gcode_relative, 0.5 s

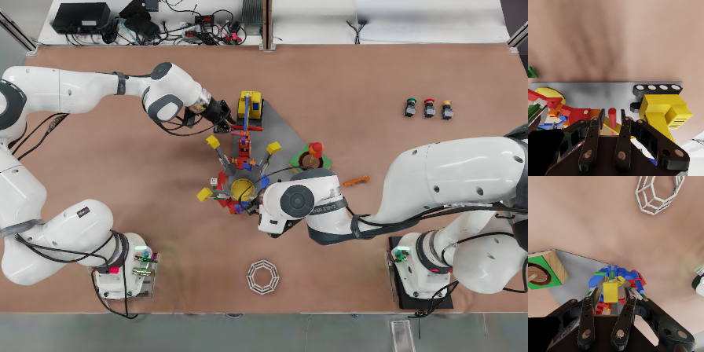R 159 40 183, 27 25 -93, -58 81 4, 51. L 471 148 115, -3 -49 -87, 100 -6 0, 32. Camera -83 20 1058, 34 0 -94, 0 -100 0

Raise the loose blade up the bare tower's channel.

T1 G91 G1 X0.0 Y-0.1 Z0.3 A0.0 B0.0 C0.0 S52.0
T2 G91 G1 X-0.2 Y-0.2 Z0.2 A0.0 B0.0 C0.0 S31.4
